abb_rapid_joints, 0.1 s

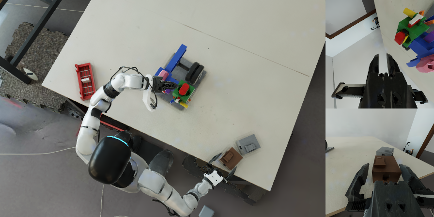R joints 12 -53 41 36 84 -66 5, 216 -405 48, 93 -36 1, -36 -93 0, 83. L joints -82 27 -31 27 34 -41 -50, 374 -67 279, 43 -80 -41, 19 52 -83, 20. Camera 27 -169 1398, 21 9 -97, 41 -91 0
T_ROB_R: MoveAbsJ [11.9,-52.9,41.3,35.6,84.4,-66.1,5.0], vmax, fine, tool0;
T_ROB_R: g_MoveTo 83.0;
T_ROB_L: MoveAbsJ [-82.3,27.4,-30.6,27.4,33.8,-40.7,-49.7], vmax, fine, tool0;
T_ROB_L: g_MoveTo 19.8;

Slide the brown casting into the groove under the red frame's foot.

T_ROB_R: MoveAbsJ [6.7,-52.0,40.3,40.6,86.9,-61.6,8.1], vmax, fine, tool0;
T_ROB_R: g_MoveTo 83.9;
T_ROB_L: g_MoveTo 20.3;
